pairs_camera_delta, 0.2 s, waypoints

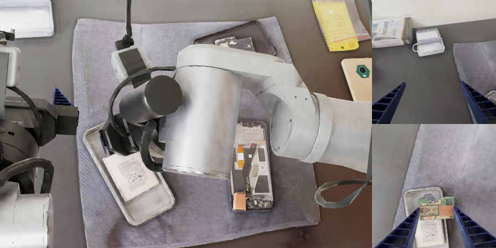R -81 11 707, -38 2 92, 87 -32 37, 63. L -233 -50 629, -18 -56 81, 96 7 26, 103. Camera 705, 25 -35 -90

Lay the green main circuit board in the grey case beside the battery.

R: position x=-11 y=+2 z=+0 rotation rx=+0.4 ry=-0.1 rz=-1.5 grip=-10
